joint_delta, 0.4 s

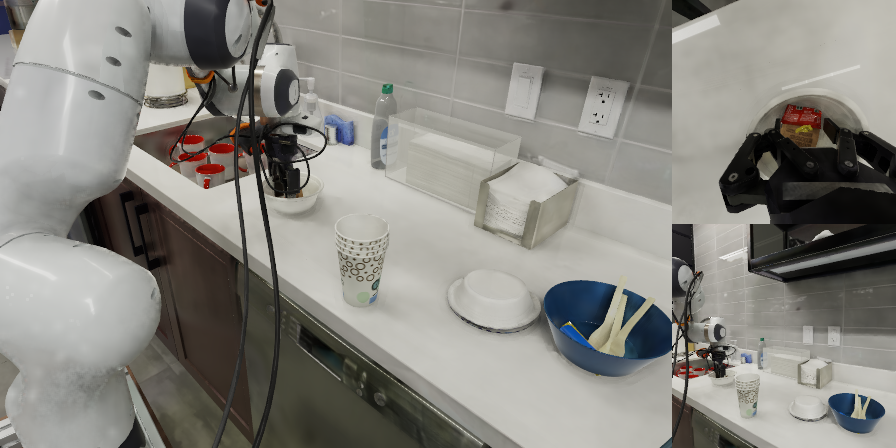R joints 33 35 8 -94 -7 127 55, 523 429 20, -1 -4 -100, 17 98 -4, 70. Camera 13 -455 539, 52 69 -50, 80 -60 0

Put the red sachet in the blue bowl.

R490495508483502524483499
